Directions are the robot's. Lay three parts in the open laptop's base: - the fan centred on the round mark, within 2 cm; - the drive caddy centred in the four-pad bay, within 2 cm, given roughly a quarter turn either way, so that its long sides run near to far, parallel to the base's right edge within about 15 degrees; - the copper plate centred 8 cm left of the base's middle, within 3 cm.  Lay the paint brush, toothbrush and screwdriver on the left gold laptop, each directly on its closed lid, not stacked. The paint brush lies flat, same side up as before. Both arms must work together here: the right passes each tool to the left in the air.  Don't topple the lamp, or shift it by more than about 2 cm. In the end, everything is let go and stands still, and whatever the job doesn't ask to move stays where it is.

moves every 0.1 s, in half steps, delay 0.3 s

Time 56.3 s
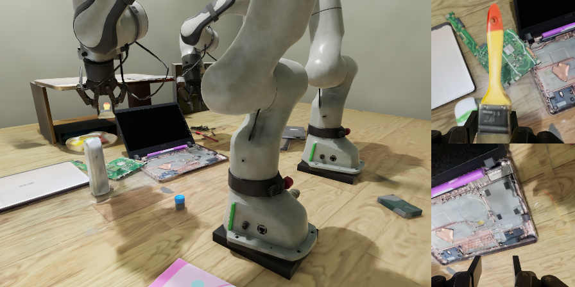C518 R478560546513590459594502534039e568444527 L412544460488594532594500535039e517434387

R528536603503480496500 L398518480494492497490
R528536603505480497500 L398520480492492497490
R528536603505480497500 L400524480492490497490
R528534603505480497500 L399528482492490497490
R528534603505480497500 L406544481492490497490
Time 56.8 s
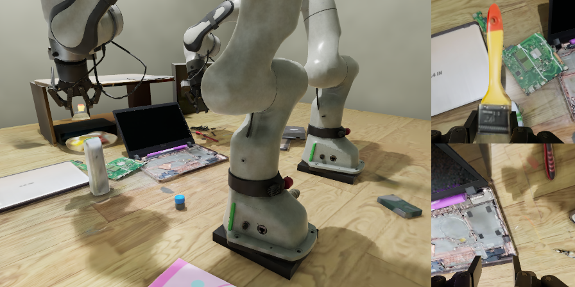C518 R484566561516590460591502541039e565448534 L395544455486594531591500542039e508434397

R530534603503480496500 L410556480492490497490
R526536603503480496500 L416574476492490497490
R525540600503480496500 L420586477490490497490
R509546596505480495500 L424592478490490499490
R498550591505480495500 L424594480492490499490
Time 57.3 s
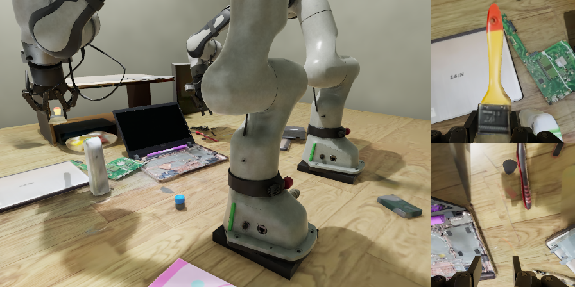C518 R489572577519590462587502549039e563454541 L379547452484594531587499549039e498437409

R480556586505480495500 L424594482492490499490
R469560583503480494500 L422594479494490501490
R465560578503480494500 L420594479494490501490
R464558574505482495500 L420596479494490501490
R472548561505484495500 L422596477494490501490
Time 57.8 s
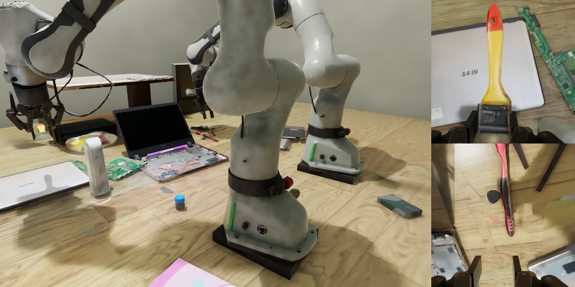C518 R489579590522590463583503556039e559462549 L368560449483594529583498555039e486444420

R479534552507486495500 L422596479494490501490
R491518539507488493500 L422596479494490501490
R499508534507490493500 L420594479494490501490
R506502529507490493500 L416590476494490501490
R508502527507490495500 L414586476494490501490
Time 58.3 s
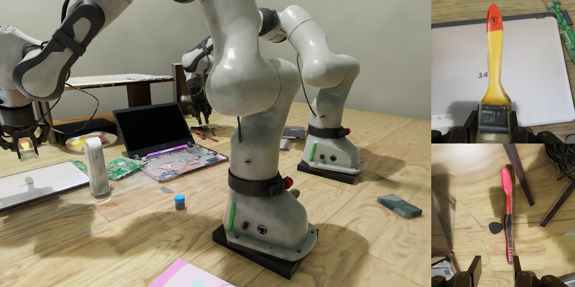C518 R483588597523590463580504560039e553474555 L356573445481594527579498561039e474454427

R511502526507490495500 L414582476496490499490
R511504524507492493500 L422578479496488499490
R507504519507494495500 L442566484496490497490
R502504512505496497500 L457564490496492497490
R499504506 L470560496498494498490
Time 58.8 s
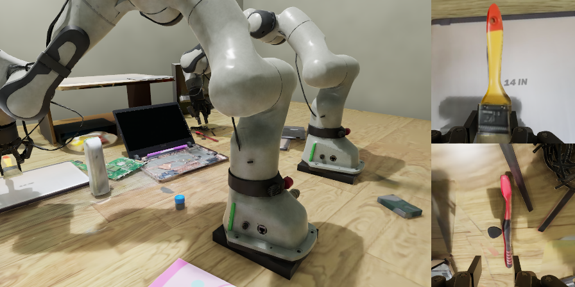C518 R482588599525590465579503562039e552477556 L343584441479595525575500566039e463465429

L478556497499494496490
L486556496499496496490
L490554497
L496552497
L498544498
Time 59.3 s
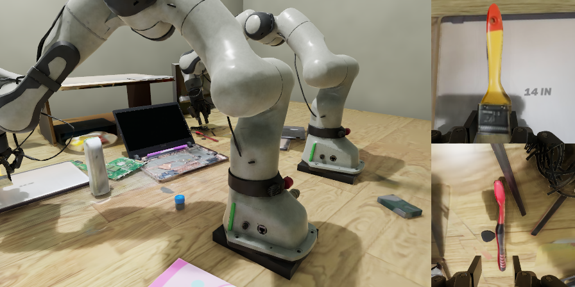C518 R483589601527591468577500564039e550478555 L336591440478595524573500568039e457473429

L499544496
L499542496
L499542496
L497542495
L497540495
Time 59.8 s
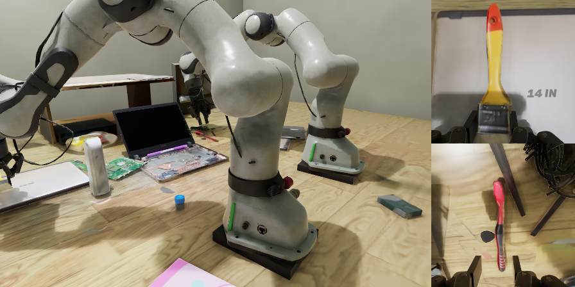C518 R483589601527591468577499564039e550478555 L335595440479595524573499568039e455476429

L497538494
L497534494
L497532494
L497530494
L497530494
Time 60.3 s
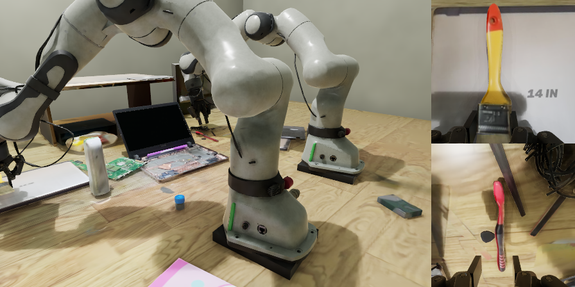C518 R483589601527591468577499564039e550478555 L335596440479595524573499568039e454477429

L497528495
L496520497
L496510499
hold
R500500500 L500500500
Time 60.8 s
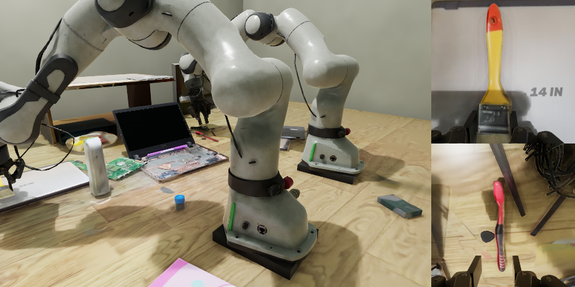C518 R483589601527591468577499564039e550478555 L335600439479595523573499568039e453479429

hold
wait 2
R500506502 L500500500500500500527
R500514502 L500500500500500500527
R497532504 L500494500500500500527
R497548506 L502486500500500500518
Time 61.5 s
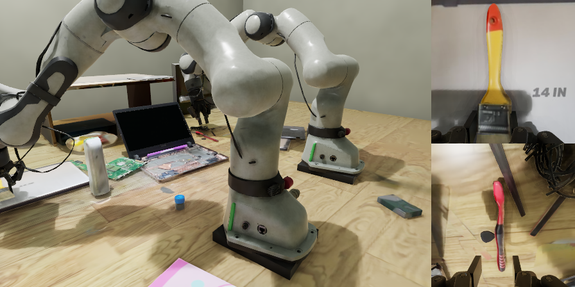C518 R483589601527591468577499564039e550478555 L335601439479595523573500569039e453480430

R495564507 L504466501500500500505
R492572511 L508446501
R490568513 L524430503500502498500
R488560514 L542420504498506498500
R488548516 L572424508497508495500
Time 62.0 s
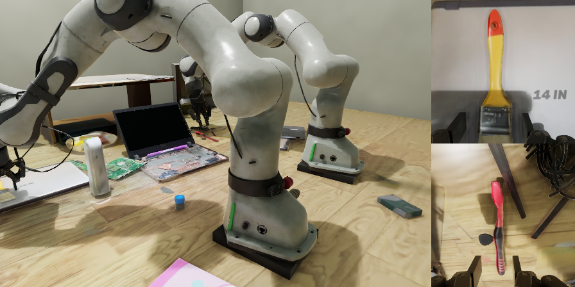C518 R484593601528590466577500563039e550480556 L334600440478595523573500569066e453479430

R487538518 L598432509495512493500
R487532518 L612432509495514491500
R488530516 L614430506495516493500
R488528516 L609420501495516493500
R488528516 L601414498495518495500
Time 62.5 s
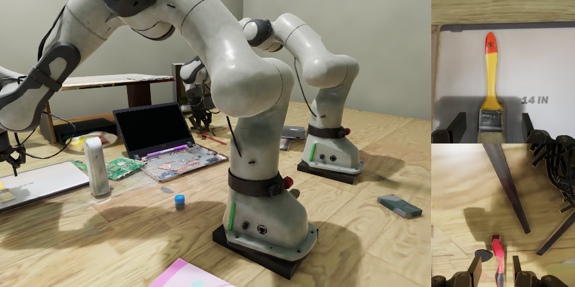C518 R484601600528590465578500563039e549484558 L336589443477594525574500568066e458472429

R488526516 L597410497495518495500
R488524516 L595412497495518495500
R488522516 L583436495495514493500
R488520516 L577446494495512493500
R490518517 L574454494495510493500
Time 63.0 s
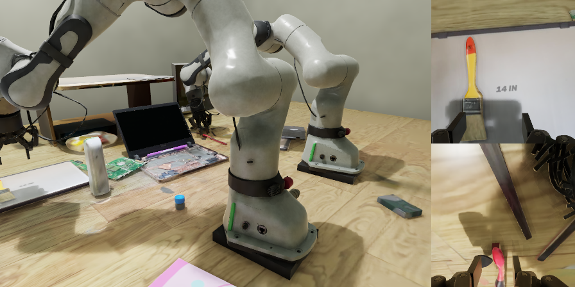C518 R484603601528590465578500563039e549485558 L347575446478594526578501563066e468459428

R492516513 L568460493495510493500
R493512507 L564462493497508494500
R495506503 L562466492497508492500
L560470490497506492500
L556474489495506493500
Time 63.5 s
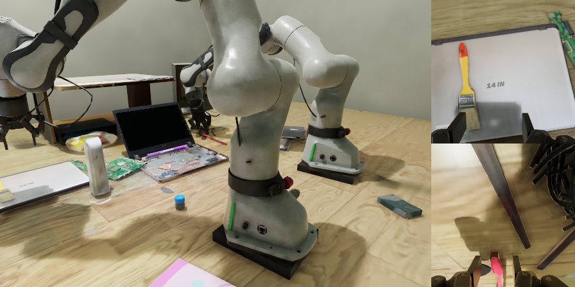C518 R483605602527590467578500563039e548487558 L352565448479594527581501558066e475452425

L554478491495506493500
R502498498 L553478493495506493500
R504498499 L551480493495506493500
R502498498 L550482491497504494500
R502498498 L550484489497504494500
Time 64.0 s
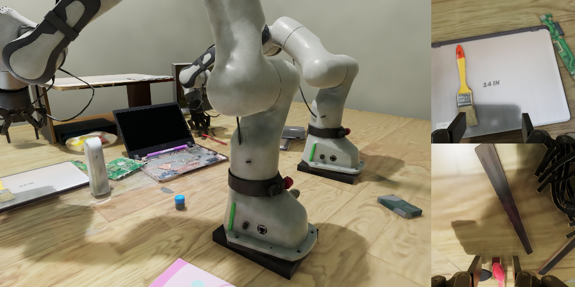C518 R482606603527591468577500564039e547488558 L355560448480594527582501557066e478449423

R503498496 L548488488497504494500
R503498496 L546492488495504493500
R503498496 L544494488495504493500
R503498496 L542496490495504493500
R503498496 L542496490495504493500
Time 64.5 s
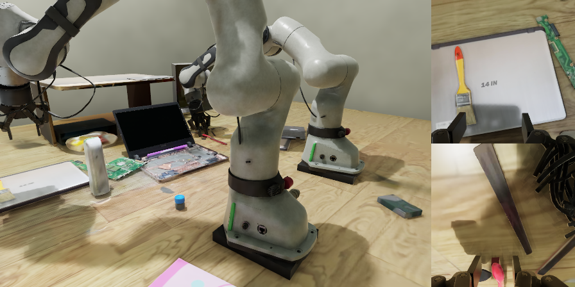C518 R482606603527591468577500564039e547488558 L356558448480594528583501556066e479448422

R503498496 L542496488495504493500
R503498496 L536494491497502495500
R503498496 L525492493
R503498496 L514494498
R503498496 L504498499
